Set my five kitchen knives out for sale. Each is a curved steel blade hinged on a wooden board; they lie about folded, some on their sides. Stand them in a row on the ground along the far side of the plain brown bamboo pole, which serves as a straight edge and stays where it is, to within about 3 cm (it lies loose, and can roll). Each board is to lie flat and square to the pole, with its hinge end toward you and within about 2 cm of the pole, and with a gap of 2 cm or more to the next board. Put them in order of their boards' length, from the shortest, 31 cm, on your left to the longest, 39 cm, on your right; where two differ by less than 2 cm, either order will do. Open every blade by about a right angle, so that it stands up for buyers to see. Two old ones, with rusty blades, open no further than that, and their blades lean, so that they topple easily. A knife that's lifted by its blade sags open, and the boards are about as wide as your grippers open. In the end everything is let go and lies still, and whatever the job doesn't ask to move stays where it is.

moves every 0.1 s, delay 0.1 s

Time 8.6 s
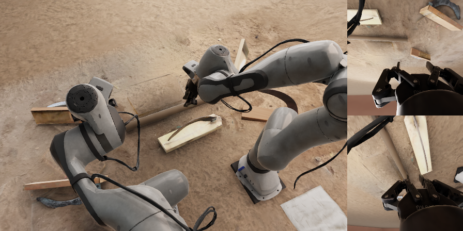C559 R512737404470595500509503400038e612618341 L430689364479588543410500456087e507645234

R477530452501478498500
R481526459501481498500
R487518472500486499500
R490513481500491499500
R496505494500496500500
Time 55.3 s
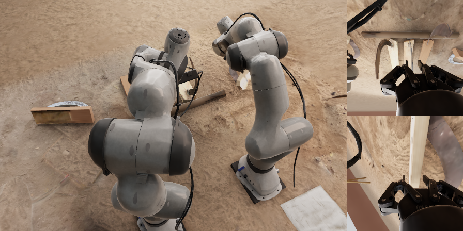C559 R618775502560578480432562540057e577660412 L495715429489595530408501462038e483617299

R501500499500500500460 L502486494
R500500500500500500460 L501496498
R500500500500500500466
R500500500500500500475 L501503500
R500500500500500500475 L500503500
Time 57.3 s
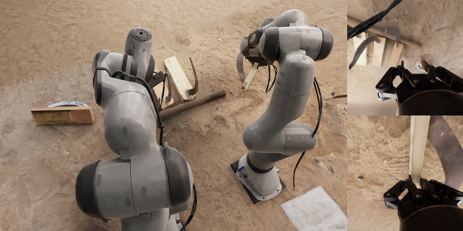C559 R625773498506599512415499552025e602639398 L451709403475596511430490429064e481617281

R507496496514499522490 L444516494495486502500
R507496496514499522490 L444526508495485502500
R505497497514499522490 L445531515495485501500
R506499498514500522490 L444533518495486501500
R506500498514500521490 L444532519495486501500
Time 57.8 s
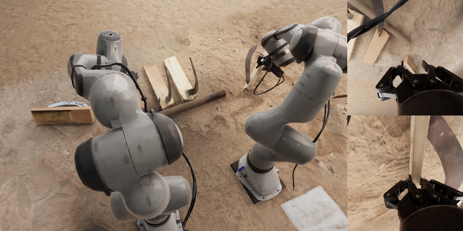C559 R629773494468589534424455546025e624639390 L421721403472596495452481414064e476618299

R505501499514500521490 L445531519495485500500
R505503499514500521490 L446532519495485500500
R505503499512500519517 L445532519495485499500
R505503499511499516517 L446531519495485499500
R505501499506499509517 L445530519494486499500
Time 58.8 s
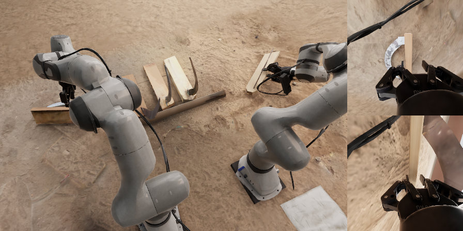C559 R637776490436555554453417529043e652653380 L367755419485593467499466406064e449654350

R511500494502499503500 L494502504
R511499494 L498499500
R512496492
R513491490
R510490491
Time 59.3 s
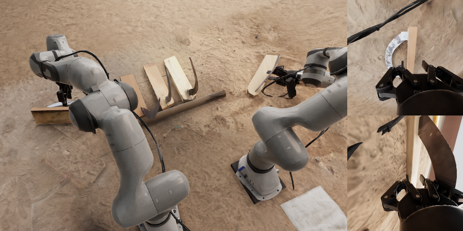C559 R644777486435551555456415527043e655655377 L364756421487593466501466406064e445661353

R507493492
R506493493
R508491491
R513479488499500498500
R515471486499500496500
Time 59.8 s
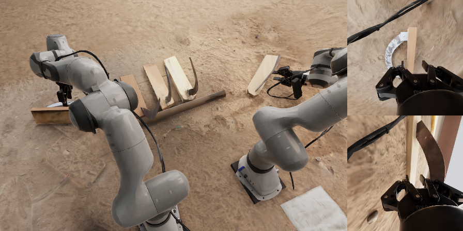C559 R649773482435552556455415527043e653650374 L364756421487593466501466406064e445661353

R514453488497501490495
R511444491495502486495
R505441506493504481500
R501445518493505479500
R502469535493505478500
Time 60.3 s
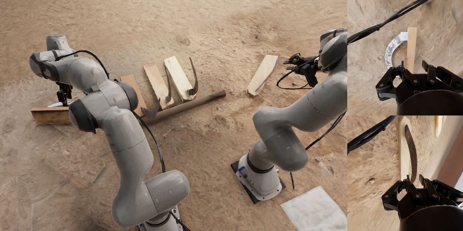C559 R656747481452569554438430534038e635632369 L364756421487593466501465406064e445661353

R506488542493504479500
R509512546493504481500
R509521545494504484500
R507521530496503488500
R505515519497502492500
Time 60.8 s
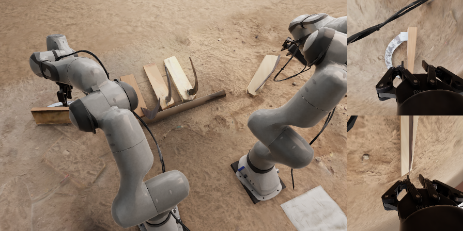C559 R658746502482586548422458546038e627632379 L364756421487593466501465406064e445661353

R504505505499501496500
R501500502
hold
hold
hold
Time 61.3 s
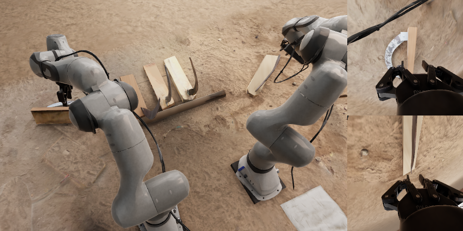C559 R660749505487587547420463548038e627635383 L364756421487593466501465406064e445661353

R499498500
hold
hold
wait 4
R498502495496499502500
R496503490493499504500
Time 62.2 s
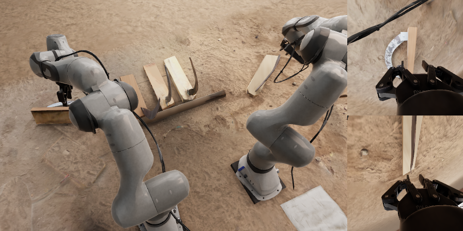C559 R659749505487587547420463547038e627635383 L364756421487593466501465406064e445661353

R495510489490499505500
R493516492490500506500
R493524500493500504500
R496525508
R497519508499500499462
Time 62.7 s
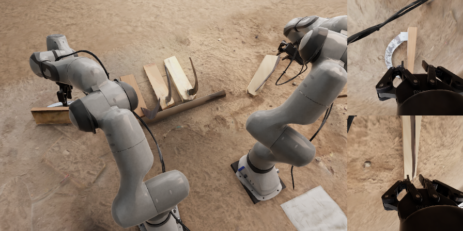C559 R656756502478591535423462551038e628637386 L364756421487593466501465406064e445661353

R498511505500500499462
R501502502500500499464
R502501500500500500473
R501501500499500500483
R501501500499500500492
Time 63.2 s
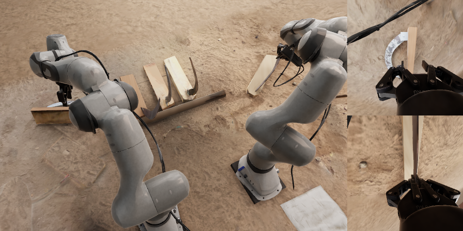C559 R655760503479591535423463551006e629640389 L364756421487593466501465406064e445661353

hold
hold
hold
hold
hold
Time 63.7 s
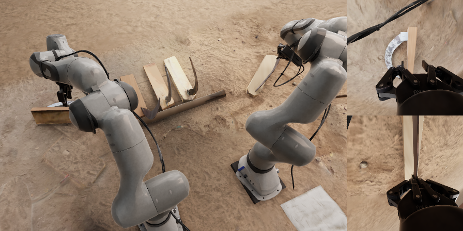C559 R655760503479592534423463551004e628639388 L364756421487593466501465406064e445661353

hold
R500497499
R500494496501501500496
R501485490502501499496
R500477484503501498496
R498466475504501498496
R496462469505502498496
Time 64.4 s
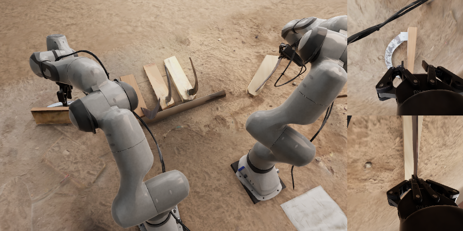C559 R656754499482591537423463552004e625635383 L364756421487593466501465406064e445661353

R493459461506503497496
R490458457506503496496
R489456460505503497496
R491453464504504498496
R498447478502505499496
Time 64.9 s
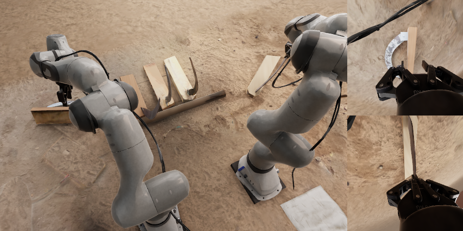C559 R652733481489588545423463553004e608621364 L364756421487593466501465406064e445661353

R502444487500506499496
R508441501499507499496
R512441507498507500496
R516442515497507499496
R517442518497507499496
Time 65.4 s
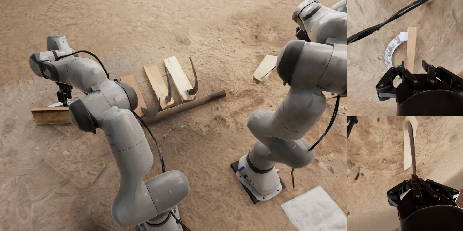C559 R655704479496589546429465562004e596617353 L364756421487593466501465406064e445661353

R515445523497507498496
R512448525497505498496
R500452525498501498496
R488454523499497499496
R465463519500492499496
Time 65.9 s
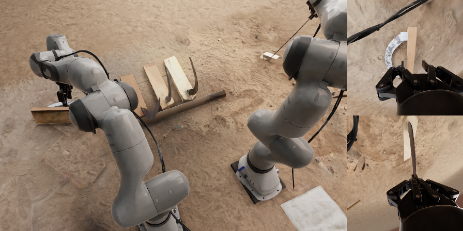C559 R660678491503591542432471568004e600618357 L364756421487593466501465406064e445661353

R453470517501489498496
R444482515503487499496
R442488514503486499496
R440493515503485500496
R438496516503486499496
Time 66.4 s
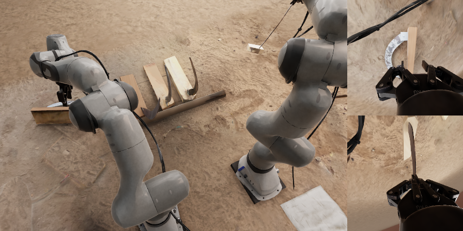C559 R634668500495590544418472550004e597618357 L364756421487593466501465406064e445661353

R438496516504486500496
R439497516504485500496
R440497516504485500496
R440497518503486500496
R439496518503486500496
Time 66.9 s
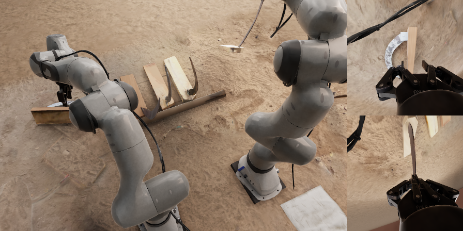C559 R601668508484588545407471524004e595618359 L364756421487593466501465406064e445661353

R439495518503486500496
R441497517504486501496
R440499517504485501496
R447501516503487501496
R454500514502489501496
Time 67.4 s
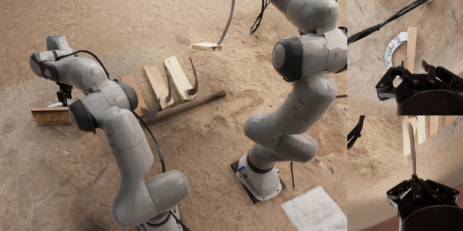C559 R568669516472586543405470497004e596621368 L364756421487593466501465406064e445661353

R470499510502493500496
R480498506502495500496
R492496502
R497495501
R500495501
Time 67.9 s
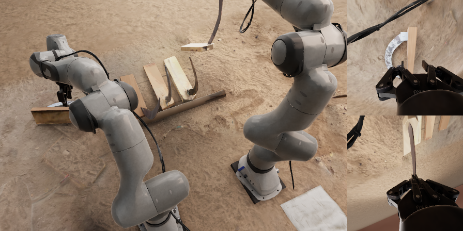C559 R556671520467585542405471486004e597623374 L364756421487593466501465406064e445661353

R499496500
R499496500
R499495500
R499497499
hold
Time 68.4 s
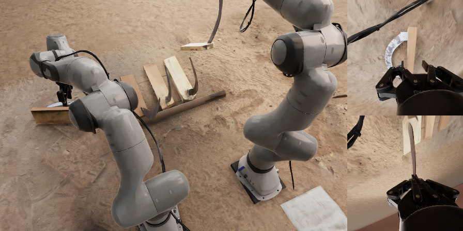C559 R556670520467585542405470486004e597623374 L364756421487593466501465406064e445661353

hold
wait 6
R498500505
R496501509
R495504512
R495507511499501500496
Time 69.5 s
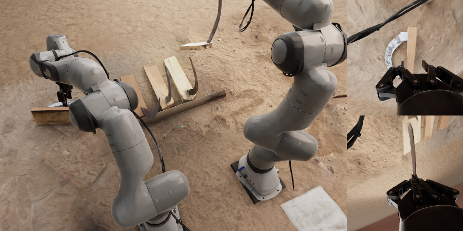C559 R555670522467584542406470486004e597623375 L364756421487593466501465406064e445661353

R504512491498500500496
R510516472497498501496
R518521453497496501496
R519525448497495501496
R519529448496495502496
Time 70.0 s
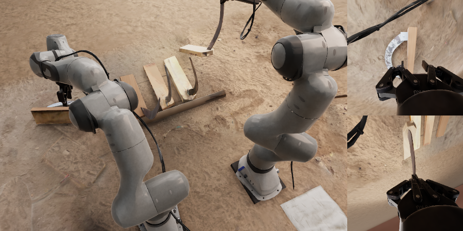C559 R559677511464586537407468484004e595621367 L364756421487593466501465406064e445661353

R519530450496494502496
R518532452496494501496
R517534452496494501496
R517537453496494500496
R517538455497494500496
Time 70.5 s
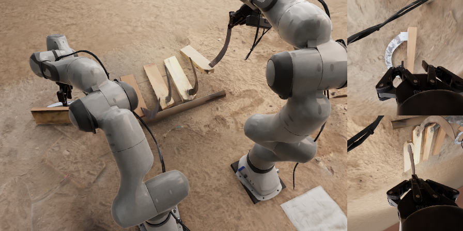C559 R568694485459587527410465476004e587617350 L364756421487593466501465406064e445661353

R515537460497494500496
R513535463497495501496
R512532469497495500496
R510531471498495500496
R508527475498496500496
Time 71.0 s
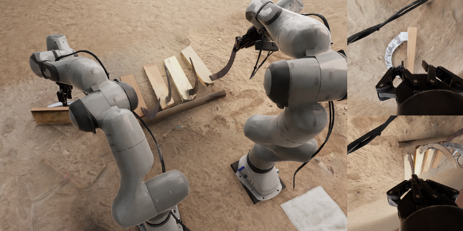C559 R576712467457588519412463469004e585617342 L364756421487593466501465406064e445661353

R508526477498497500496
R507520481
R505517483500498500496
R503514486
R503513488
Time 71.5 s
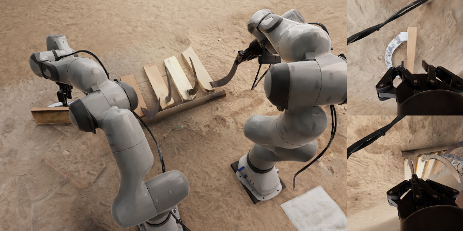C559 R580723457456588516414463466004e585617340 L364756421487593466501465406064e445661353

R502509492499499500496
R501506494
R500503496
R500503496
R500503496
R500503496
R499503496
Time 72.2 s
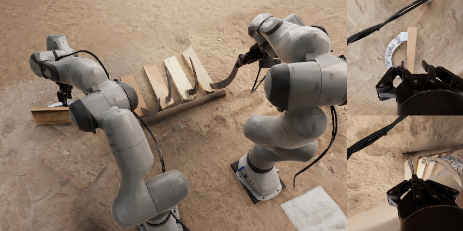C559 R580726455456588516414463465004e585617339 L364756421487593466501465406064e445661353

R499503496
R499503497
R499503498
R500503498
R500503498
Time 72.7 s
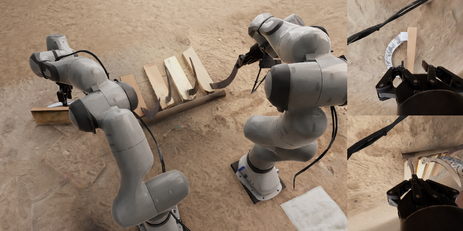C559 R580726455456588516414463465004e585617339 L364756421487593466501465406064e445661353

R499503498
R499503499
R499503499
R499503499
R499503499
R499503499
R499503499
R499503499500499500534 L492503499
R499503499500499500534 L485506498499500500500
R500501499500499500533 L477517496498500500500
R504494504501501500524 L476525494
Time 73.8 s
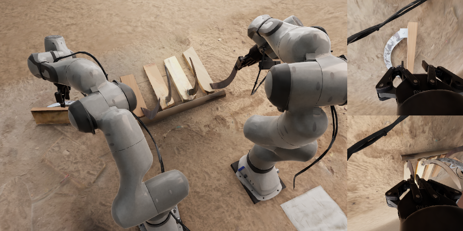C559 R580727454456588514414463464018e585617339 L360758420486593465501465406064e444664354

R507485500500500500516 L483528492
R511478497500500500507 L490526491500499500500
R514469496 L497516494500499500460
R515468495 L499510497500500500460
R512476496 L500503499500500500460
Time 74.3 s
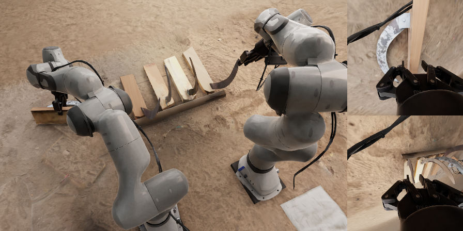C559 R585718453456588515414463465038e584618335 L354770416487592463502463407056e439672355

R509482498 L500501499500500500460
R504492499 L500500500500500500460
R502496500 L500500500500500500468
L500500501500500500471
L500500501500500500471
